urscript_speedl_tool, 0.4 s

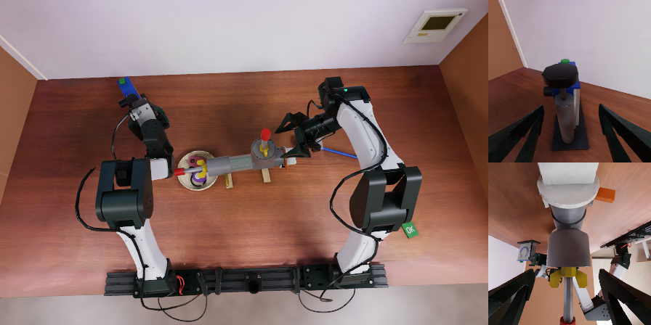R 99 721 329, -75 65 -12, 16 0 -99, 76. L -344 786 481, -51 15 85, 86 0 51, 70. Camera 903, -1 94 35, 100 1 0

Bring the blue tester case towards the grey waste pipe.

speedl(in_tool([0.000, 0.000, 0.000, 0.00, 0.00, 0.00]), a=5) # right
rq_move(42) # right
speedl(in_tool([0.004, -0.005, 0.039, 0.00, 0.00, 0.00]), a=5) # left
rq_move(59) # left
